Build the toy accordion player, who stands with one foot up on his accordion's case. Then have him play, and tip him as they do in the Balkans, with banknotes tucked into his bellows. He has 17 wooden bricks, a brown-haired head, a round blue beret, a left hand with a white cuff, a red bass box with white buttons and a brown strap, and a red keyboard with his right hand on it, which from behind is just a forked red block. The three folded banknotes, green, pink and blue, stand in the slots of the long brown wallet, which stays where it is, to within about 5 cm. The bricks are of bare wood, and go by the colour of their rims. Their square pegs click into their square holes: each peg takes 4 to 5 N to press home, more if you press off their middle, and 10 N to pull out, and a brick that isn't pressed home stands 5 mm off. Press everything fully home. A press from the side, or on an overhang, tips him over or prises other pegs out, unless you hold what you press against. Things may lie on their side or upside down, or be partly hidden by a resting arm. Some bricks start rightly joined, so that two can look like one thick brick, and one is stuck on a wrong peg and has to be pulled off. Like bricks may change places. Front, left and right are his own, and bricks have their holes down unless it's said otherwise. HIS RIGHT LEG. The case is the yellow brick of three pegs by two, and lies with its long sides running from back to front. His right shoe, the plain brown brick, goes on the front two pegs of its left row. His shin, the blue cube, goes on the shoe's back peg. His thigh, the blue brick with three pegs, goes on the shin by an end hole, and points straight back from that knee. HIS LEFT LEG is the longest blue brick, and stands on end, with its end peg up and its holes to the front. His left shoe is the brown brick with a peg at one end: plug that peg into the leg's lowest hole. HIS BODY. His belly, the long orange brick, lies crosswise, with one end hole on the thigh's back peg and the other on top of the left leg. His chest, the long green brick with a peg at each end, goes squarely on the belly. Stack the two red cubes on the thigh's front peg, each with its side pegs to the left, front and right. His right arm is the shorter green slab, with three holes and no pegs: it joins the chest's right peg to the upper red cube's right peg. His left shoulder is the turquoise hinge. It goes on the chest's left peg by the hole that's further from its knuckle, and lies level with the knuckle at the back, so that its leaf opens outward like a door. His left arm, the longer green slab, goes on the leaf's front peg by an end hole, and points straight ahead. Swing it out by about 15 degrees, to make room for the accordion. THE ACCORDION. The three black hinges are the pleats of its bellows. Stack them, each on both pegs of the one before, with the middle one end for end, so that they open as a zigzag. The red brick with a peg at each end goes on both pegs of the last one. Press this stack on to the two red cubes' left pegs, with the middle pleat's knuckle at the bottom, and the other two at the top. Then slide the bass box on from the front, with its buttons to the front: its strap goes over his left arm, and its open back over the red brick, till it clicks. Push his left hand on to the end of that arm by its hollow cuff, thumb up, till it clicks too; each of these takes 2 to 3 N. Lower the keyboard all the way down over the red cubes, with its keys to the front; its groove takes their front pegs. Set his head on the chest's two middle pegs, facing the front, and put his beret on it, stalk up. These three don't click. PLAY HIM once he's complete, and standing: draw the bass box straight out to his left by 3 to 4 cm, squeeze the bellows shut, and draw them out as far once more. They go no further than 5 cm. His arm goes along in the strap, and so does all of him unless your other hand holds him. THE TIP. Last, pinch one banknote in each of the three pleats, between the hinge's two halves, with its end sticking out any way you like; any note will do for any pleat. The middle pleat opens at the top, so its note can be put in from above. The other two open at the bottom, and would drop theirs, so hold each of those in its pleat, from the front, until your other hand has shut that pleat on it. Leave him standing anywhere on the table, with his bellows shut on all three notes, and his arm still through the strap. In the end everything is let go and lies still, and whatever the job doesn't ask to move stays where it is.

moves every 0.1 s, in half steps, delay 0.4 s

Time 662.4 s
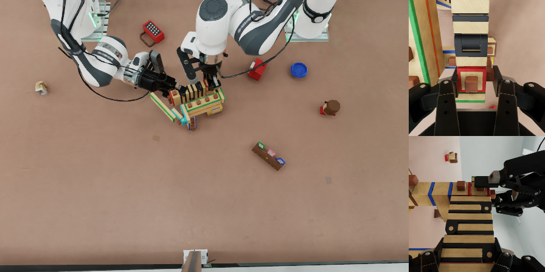C571 R492723363592500460499400499064e389615421 L509722373500600500464500593043e598607438

R556490547499486499490e504506496 L432486478495502515490
R561490550499484499490 L425484476495502518490
R564488553497484497490 L421484475495502518490
R564488553497484497490 L421484475495502518490
R564488553497484497490 L421484475495502518490
R564488553497484497490 L421484475495502518490
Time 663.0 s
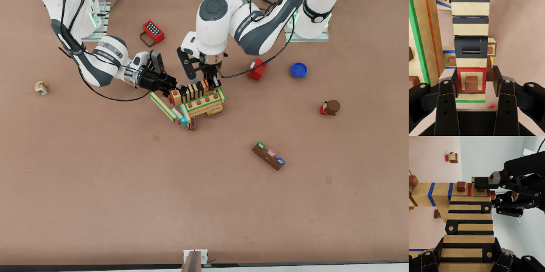C571 R492723363592500460500400499064e388615421 L509722373500600500464500593043e598607438

R564488553497484497490 L421484475495502518490
R564488553497484497490 L421484475495502518490
R564488553497484497490 L421484475495502518490
R564488553497484497490 L421484475495502518490
R564488553497484497490 L421484475495502518490
R564488553497484497490 L421484475495502518490
R564488553497484497490 L421484475495502518490
R552490542497486497490 L436486480495502515490
R541492533499490499490 L448490485497502511490
R538492530499490499490 L451490485497502511490
R530494524499492499490 L460492488498502510490
R523494520499494499490 L467494490498502507490
R519496515 L474496492
R516496512 L478496493500500506490
R511498509497496500490 L482498495500500503490
R507498505 L489498497
R503498500499498501490 L493500498501500501490
R499500499 L496500498
R499500499e484504488 L496500498
R499500499e484504488 L496500498
R499500499 L496500498
R499500499 L496500498
L496500498
L496500498
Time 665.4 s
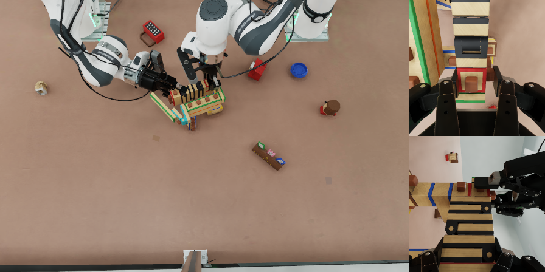C571 R492723363592501460500400499064e388615420 L509722373500600500464500593043e598607438

L496500498
L496500498
L496500498
L496500498
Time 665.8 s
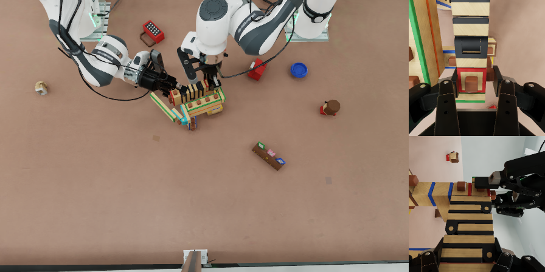C571 R492723363592501460501400499064e386615420 L509722373500600500464500593043e598607438

L496500498
L496500498
L496500498
R500500500500502500520 L496500498501500501514
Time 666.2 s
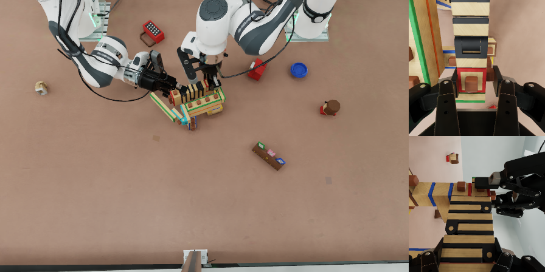C571 R492723363592501461501400500064e386615419 L509722373500600500464500593043e598607438

R500500500500502500520 L496500498501500501514
R500500500500502500520 L496500498501500501514
R499500499500502500512 L496500498501500501510
R494504497 L489496499
R494504497 L490496501
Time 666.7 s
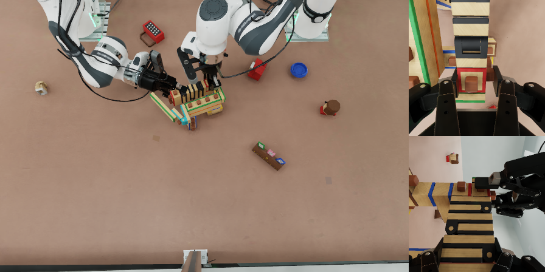C571 R492723363592501461501400500071e386615419 L509722373500600500464500593046e598607438

R494504497 L490496501
R494504497 L490496501
R494504497 L490496501
R494504497 L490496501
R494504497 L492496500
R473504506 L492474500
R453504513 L492452500
R432498535497498500500 L493426498500498500500
R418490555494494500500 L497404500501492499500
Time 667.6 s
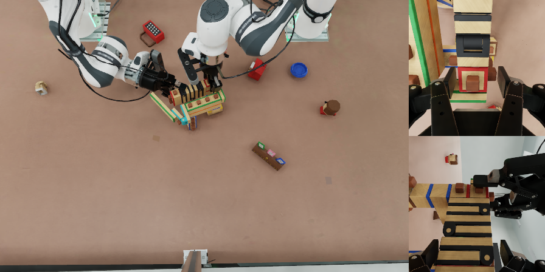C571 R492722363592500461500400500084e386615419 L510723373500600500463500593057e598607438

R419482563492490500500 L503402503503490497500
R435466578483482502500 L506414503506478500500
R456454591477474502500 L507432502508468500500
R470452586477474502500 L509452498508464500500
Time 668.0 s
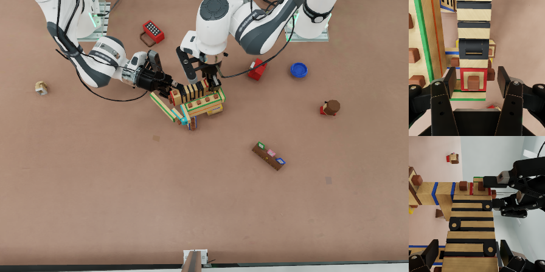C571 R487724365592500462500400500084e384614419 L508717372499600501462499593057e599606439

R481452593474472502500 L512464492508460500509
R487452598472470501500 L510470491510456499509
R487460584474474502500 L510476493510462499509
R490462584473472500500 L507476493510458499500
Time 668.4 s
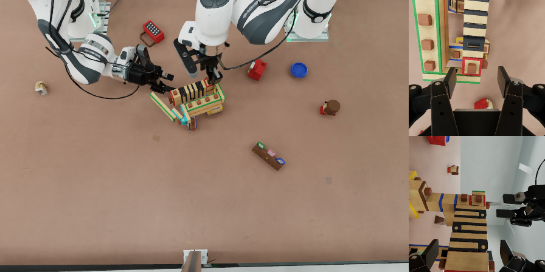C571 R481721375596497472499400508084e381612422 L507707373497600504453495588057e600605441

R493462590470470500500 L506478492511454501500
R493466576475474499500 L505482493508460500500
R496468582473472500500 L506484492510458499500
R498466591469468498500 L506484492511454501500
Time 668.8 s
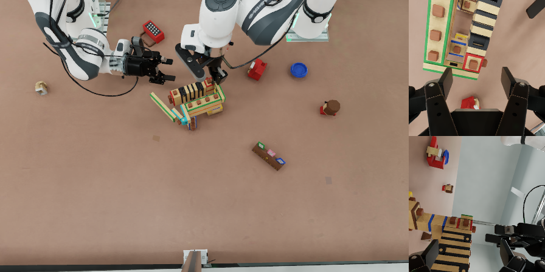C571 R481717387599494486497402521084e380609425 L508704371494599508438490578066e601605441

R496472576475474499500 L505486493510462499500
R499472582473472497500 L506486492511460501500
R501472591470468497500 L505486490513454502500
R499478574476476497500 L505488493510462499500
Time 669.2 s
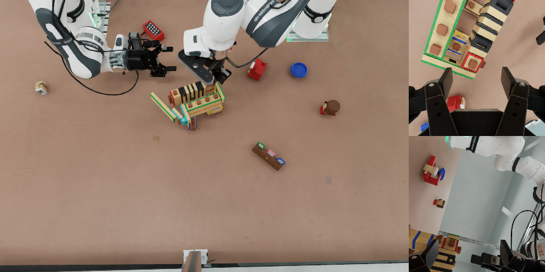C571 R482713398600492502492406533084e380608427 L508703371490599511424485563066e601605440

R501478575473472497500 L505488490510460499500
R502478582469468496500 L502490490511454501500
R501478594464462493500 L501488489513448502500
R505480595462460491500 L502490485514444504500
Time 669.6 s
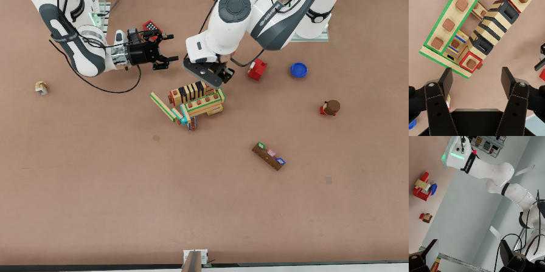C571 R483711409598491517484411543084e380607428 L508703369486598514413481546066e602605440

R504484594462458491500 L502490482514442504500
R503486592462458491500 L504492483514442504500
R500490589462456488500 L504494486513440502500
R497494586462456488500 L505496487513440502500
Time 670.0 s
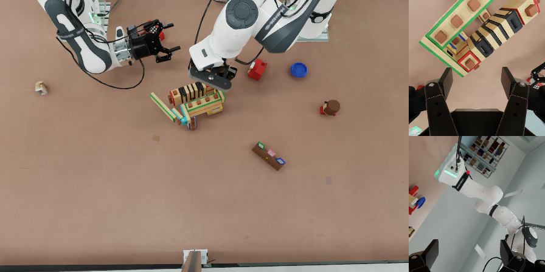C571 R483709421593492535473419553084e382606430 L508702369481597517406477525066e602605439

R494498583461456487500 L505496490513440502500
R492502580464456487500 L508496490513442502500
R488508576464456487500 L510494493513442502500
R487514572465456486500 L513492494513442502500
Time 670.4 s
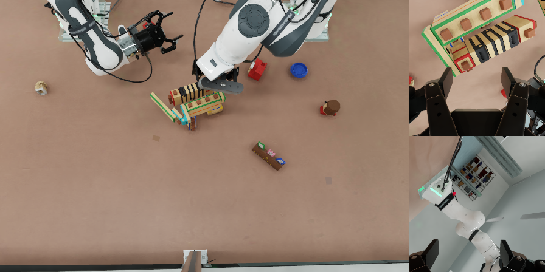C571 R483709435583495555457432559084e383606431 L507701366474595518404474496066e603605439

R484520566465456486500 L514488495511440503500
R483524561465456486500 L516488497511440503500
R480530556467456484500 L517486498513440502500
R478532553467456484500 L518488499513442502500
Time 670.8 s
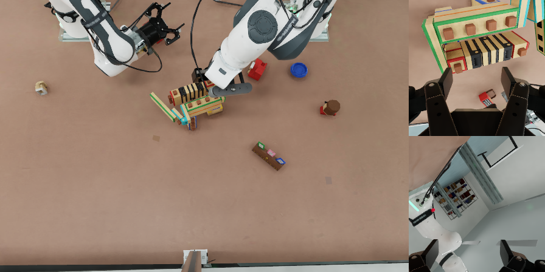C571 R481709446569500573439446558084e385606432 L506702363467593517409473468066e603604439

R477536546468456483500 L517488498514442504500
R475538541468454483500 L517488498514442504500
R474540534470454482500 L516490499514442504500
R474540531471454483500 L516490499513440502500
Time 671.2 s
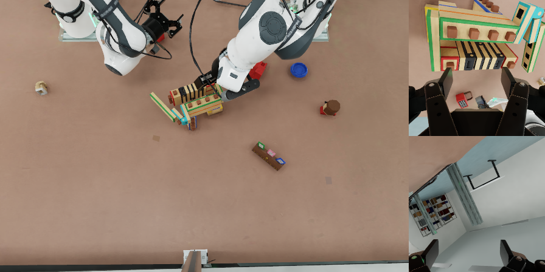C571 R477712456551509585423461550084e387606433 L506701361460591513423474442066e605603440

R475542523473454482500 L514488501513440502500
R474544519474452483500 L514488501514442504500
R477544510474452483500 L511488503514442504500
R479544503475452482500 L511488503514442504500
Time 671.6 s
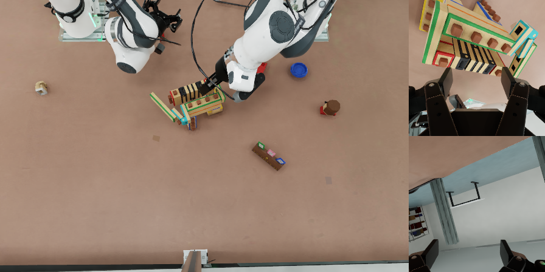C571 R472716462532519593410475536084e390607433 L506701359455589507443478421066e606602442

R483546496475452482500 L510490502514442504500
R483546491477450483500 L508490503514442504500
R487546482477450483500 L507492502514442504500
R491546476478450485500 L507492502514444504500
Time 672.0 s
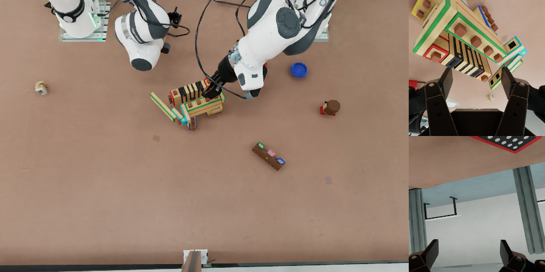C571 R467722464511529595402487515084e393608433 L507701356452588500468483407066e607601444

R497546467480450483500 L504496502514444504500
R500548462481450485500 L503500500514444504500
R508548455481448485500 L497514497514444504500
R511548450482448486500 L492526494513444502500
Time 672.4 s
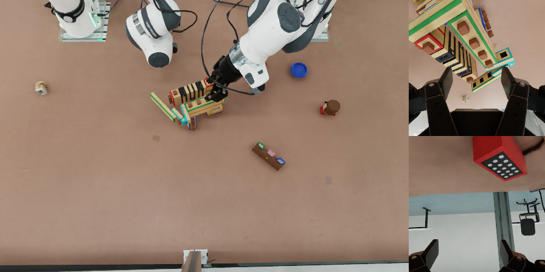C571 R462727462490541591401495491084e397611432 L506701354451587493496490401066e607601445

R518548443484448488500 L483540491508458500500
R520548439485446489500 L476554489504472499500
R523550439486448494500 L474554489501486499500
R523550444487452495500 L476548489500492497500
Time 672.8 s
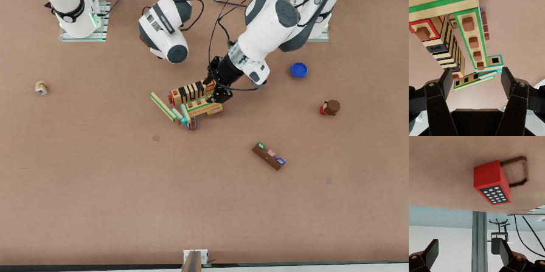C571 R461734456472553580406500466084e402615431 L506703353451586486524498403066e605601445

R519544456492462497500 L478532488
R507540475496474498500 L479512489
R495536488499482501500 L483500491
R487530498499488501500 L486494494
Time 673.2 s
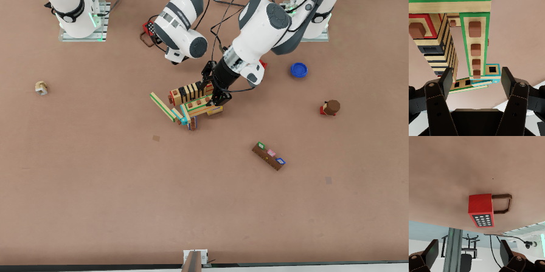C571 R464741447456562565418501443084e408620429 L503710352452586483534500406066e603603443

R487526501499490501500 L487494495
R492520500497492500500 L489496497
R493518501497494500500 L489496497
R490518504 L489496497
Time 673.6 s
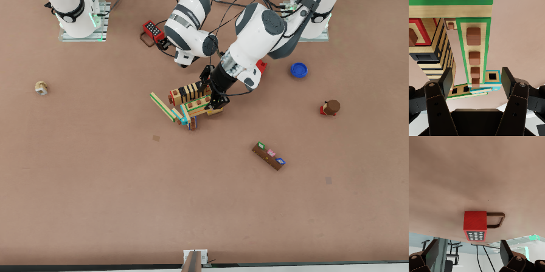C571 R464746445450563559424500435084e412624428 L502713352452586483535500406066e601604441

R487520506 L489496497
R485524508 L489496497
R485522508 L490498495
R487518504 L493500495
